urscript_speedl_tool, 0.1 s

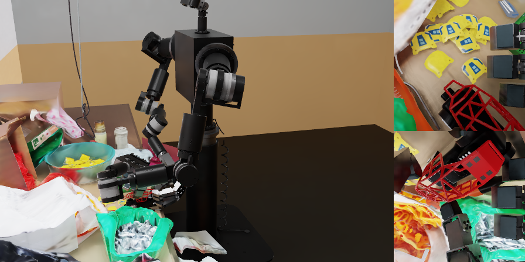R -178 870 1583, -83 42 -36, -34 12 93, 46, tips -111 -60 135, -119 -125 136, -85 -132 134, -62 -150 127. L -259 841 1557, -31 94 -16, -37 4 93, 40, tips -111 62 134, -115 121 133, -81 127 131, -59 147 124. Base. Head 0 68. Camera 911, 0 34 94, 100 0 0

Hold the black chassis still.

speedl(in_tool([0.000, 0.000, 0.000, 0.00, 0.00, 0.00]), a=5) # right
rq_move(155) # right
set_thumb([0.000, 0.000, 0.000]) # right
set_index([0.000, 0.000, 0.000]) # right
set_middle([0.000, 0.000, 0.000]) # right
set_ring([0.000, 0.000, 0.000]) # right
speedl(in_tool([0.000, 0.000, 0.000, 0.00, 0.00, 0.00]), a=5) # left
rq_move(170) # left
set_thumb([0.000, 0.000, 0.000]) # left
set_index([0.000, 0.000, 0.000]) # left
set_middle([0.000, 0.000, 0.000]) # left
set_ring([0.000, 0.000, 0.000]) # left
set_base([0.000, 0.000, 0.00])
set_head([0.00, 0.00])
